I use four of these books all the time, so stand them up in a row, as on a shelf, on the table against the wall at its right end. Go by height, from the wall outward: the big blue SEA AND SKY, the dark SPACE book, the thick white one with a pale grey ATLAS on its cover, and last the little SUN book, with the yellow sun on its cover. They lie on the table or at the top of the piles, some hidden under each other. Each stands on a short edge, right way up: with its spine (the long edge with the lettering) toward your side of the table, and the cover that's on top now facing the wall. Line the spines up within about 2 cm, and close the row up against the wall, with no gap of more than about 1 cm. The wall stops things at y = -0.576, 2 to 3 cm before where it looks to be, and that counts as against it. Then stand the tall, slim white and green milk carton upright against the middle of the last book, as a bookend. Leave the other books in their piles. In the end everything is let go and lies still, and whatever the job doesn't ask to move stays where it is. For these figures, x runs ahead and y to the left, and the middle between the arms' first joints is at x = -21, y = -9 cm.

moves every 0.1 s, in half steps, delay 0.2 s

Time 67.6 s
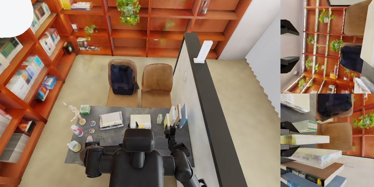C555 R571810376502543590600499498018e595766245 L490792375493490599401511494047e415773306

R501506559 Le499506485
R501512540
R498520520
R496522508
R497516503
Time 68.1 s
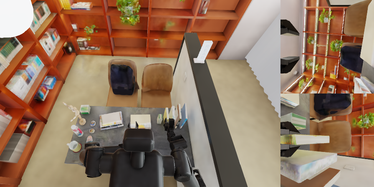C555 R572813391502542591600500498018e592774259 L490792375493490599401511494047e414774305

R497516499
R497516497
R496516495
R498516494
R498516494
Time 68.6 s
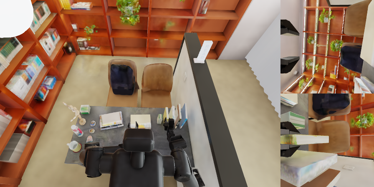C555 R572813392502540592600500497018e591775260 L490792375493490599401511494047e414774304

R498514494
R498514494
R498516494
R498516494
R498516494496500501514
R498516494496500501514
R496514495496500501512
hold
R499500492
R501498483
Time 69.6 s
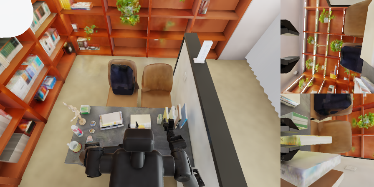C555 R571816392502542591600500498030e591774258 L490792375493490599401511494047e414774304

R500498462
R501496445
R484508440495506497500
R471514444491510499500
R426528480480518503500
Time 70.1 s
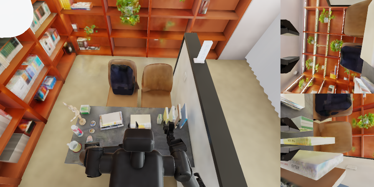C555 R571816382505543590600499495031e588774254 L490792375493490599401511494047e414774304

R399542515471528501500
R386526538472530505487
R399528538472534503487
R420530537470534504480e389524604
R434534537465532503486e437510620
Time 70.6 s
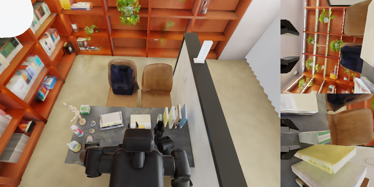C555 R550827381527564572595494470021e569781265 L490792375493490599401511494047e414774304

R472534543461524498486
R492534547457516497493
R516534549455514498500
R528532552454510496500
R528538552465508497500
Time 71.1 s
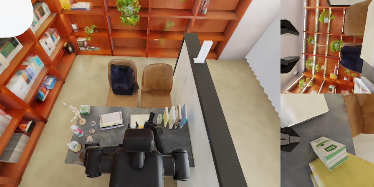C555 R542838387538584538588481456000e556781291 L490792375493490599401511494047e414774304

R522544554476506497500
R513544540487502498500
R509534535
R505524522
R504514513
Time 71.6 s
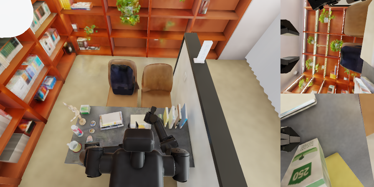C555 R547850397540591514585469458000e557771318 L490792375493490599401511494047e414774304

R500500500
R500500500
R501502497
R500490500
Re503504495
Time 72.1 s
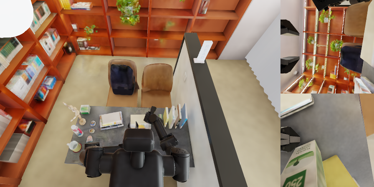C555 R547851398541590514585468458000e556769321 L490792375493490599401511494047e414774304

R504500501
R504500501
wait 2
R504498505503502501500
R507498508
R513498513
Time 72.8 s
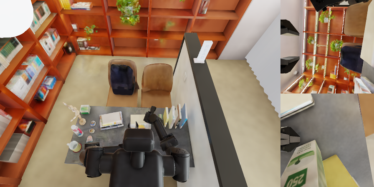C555 R547851398540590515585469458000e557769320 L490792375493490599401511494047e414774304

R518498515504500499500
R529498511e530494507
R535500503e539496504
R550498504
R549498503
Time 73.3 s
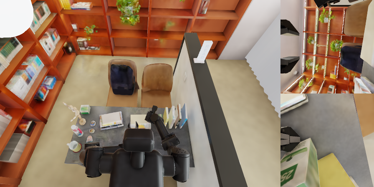C555 R551851400540590516585470457000e561768321 L490792375493490599401511494047e414774304

R551500500
R549500496
R552500497
R554502497
R554502497
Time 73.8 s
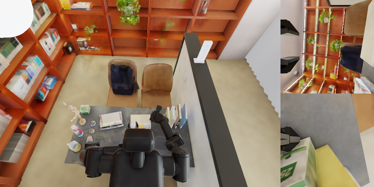C555 R562850400540590517585470457000e568768320 L490792375493490599401511494047e414774304

R554502497e539492497
R558500496e540490499
R563498498
R559498499
R556498498
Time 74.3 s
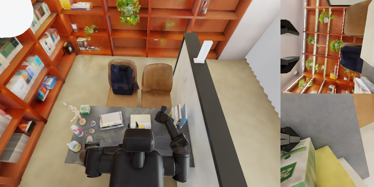C555 R573851400539591517586471457000e576767319 L490792375493490599401511494047e414774304

R561498499
R565498497
R565498497
R564500496
R564500496
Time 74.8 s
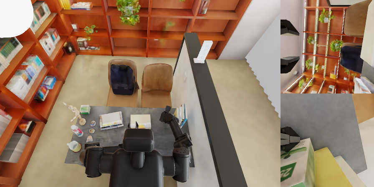C555 R584851400538591517586472458000e582766319 L490792375493490599401511494047e414774304

R568500494498504494500
R563498494498504494500
R558498496
R553498495
R559498495500502494500
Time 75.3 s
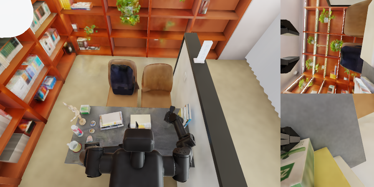C555 R593851400538591517586472458000e587764319 L490792375493490599401511494047e414774304

R556496496499502492500
R553494495499504490500
R551494494499506490500
R549494494501506489500
R549496494501506489500
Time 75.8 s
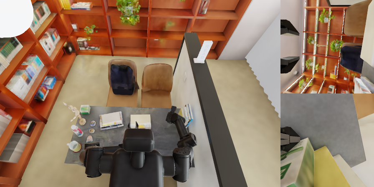C555 R596851400536592518588474459000e589763319 L490792375493490599401511494047e414774304

R549494494501506489500
R549494494499506490500
R549494494499506490500
R549494494499506490500
R549496494501506489500
R549496494501506489500
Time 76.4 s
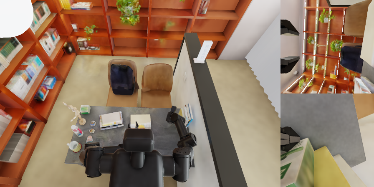C555 R596851400535592518588474459000e589763318 L490792375493490599401511494047e414774304

R540492493499506490500
R530490490499506490500
R503482482501506489500
R478476478501506491500
R460462469519514506500
R442448465535522518500
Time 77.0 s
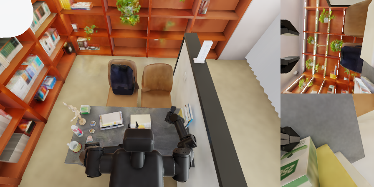C555 R595848397541590517584469456000e590766312 L490792375493490599401511494047e414774304

R451448449538526519500
R449448448540526520500
R464456442544522517514
R474468435545520515508e484526362
R497490421546514506519e482512350
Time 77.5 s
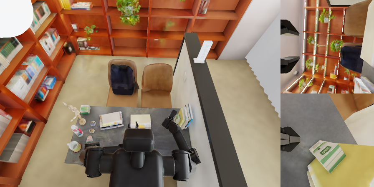C555 R582832389533584543574505433002e592774285 L490792375493490599401511494047e414774304

R510508410548510499514
R532532399545504489530
R544544397544500485523
R544542403534494476529
R538528418528490465519
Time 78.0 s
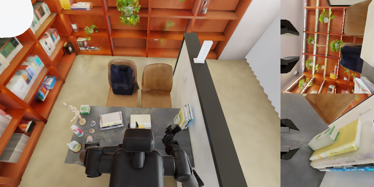C555 R588831372539552576571534439037e588774255 L490792375493490599401511494047e414774304

R519502449518486458515
R505488471508484453507
R496468495504482454500
R496468499500482456500e517490494
R495472504500486468500e511492494
